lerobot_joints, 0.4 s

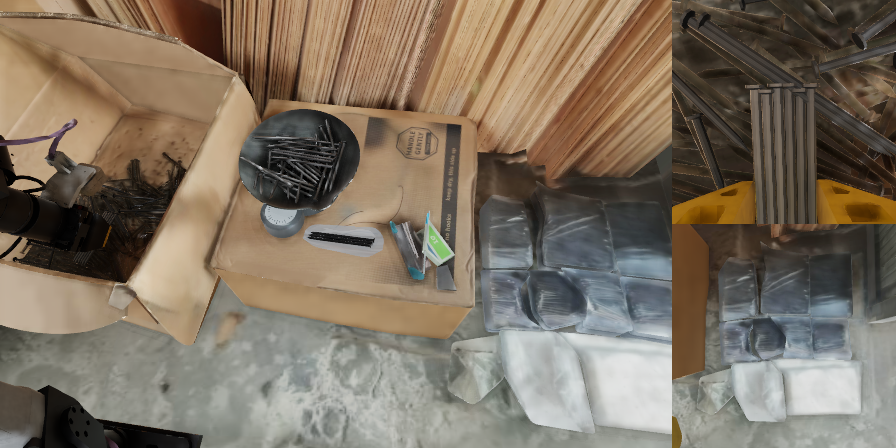R joints -12 77 97 -84 -6 -12, 271 -348 491, 46 2 -89, 3 -100 -1, 94. L joints 34 105 54 -27 11 41, 298 475 177, 28 -4 -96, -14 -99 0, 25. Camera 63 5 735, 46 12 -88, 14 -99 -6
{"right_j1.pos": -12.1, "right_j2.pos": 76.5, "right_j3.pos": 96.6, "right_j4.pos": -83.6, "right_j5.pos": -6.3, "right_j6.pos": -11.9, "right_grip.pos": 100, "left_j1.pos": 34.1, "left_j2.pos": 105.1, "left_j3.pos": 54.0, "left_j4.pos": -26.6, "left_j5.pos": 11.2, "left_j6.pos": 41.2, "left_grip.pos": 26}

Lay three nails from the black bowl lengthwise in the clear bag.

{"right_j1.pos": -12.1, "right_j2.pos": 76.5, "right_j3.pos": 96.6, "right_j4.pos": -83.6, "right_j5.pos": -6.3, "right_j6.pos": -11.9, "right_grip.pos": 100, "left_j1.pos": 34.3, "left_j2.pos": 104.2, "left_j3.pos": 54.3, "left_j4.pos": -26.3, "left_j5.pos": 11.3, "left_j6.pos": 40.9, "left_grip.pos": 42}
